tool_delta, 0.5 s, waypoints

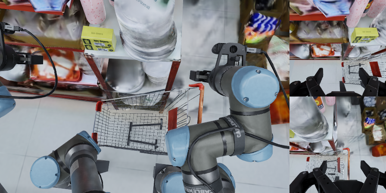R 216 647 267, 4 89 46, 100 0 -8, 88. L -388 647 330, 6 89 45, 99 -1 -11, 88. Camera 893, 0 96 29, 100 0 0

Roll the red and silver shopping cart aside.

R487504520500498500500 L500509508500501501500
